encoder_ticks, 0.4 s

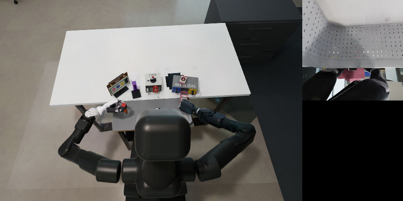R joints -50 -60 78 -9 -85 4 -7, 466 -203 47, 77 -3 -64, 4 100 0, 14, tips 1 97 166, 0 134 177, -12 94 122, -29 102 125, -46 106 121. L joints -29 55 -36 6 -54 -4 -37, 386 191 168, -43 -90 -2, 90 -43 2, 22, tips -2 108 157, -2 156 162, 11 110 106, 31 106 108, 49 108 108. Camera -92 20 1174, 46 0 -89, -2 -100 -1
1481,1364,2938,1948,1083,2096,1968,14,1,97,166,0,134,177,-12,94,122,-29,102,125,-46,106,121,1720,2670,1643,2121,1429,2002,1632,22,-2,108,157,-2,156,162,11,110,106,31,106,108,49,108,108

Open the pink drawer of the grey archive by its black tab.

1483,1358,2939,1940,1080,2096,1972,30,1,95,167,0,139,178,-12,94,122,-29,102,125,-45,106,121,1720,2670,1643,2121,1429,2002,1632,0,-2,108,157,-2,155,161,11,110,106,31,106,108,49,108,108
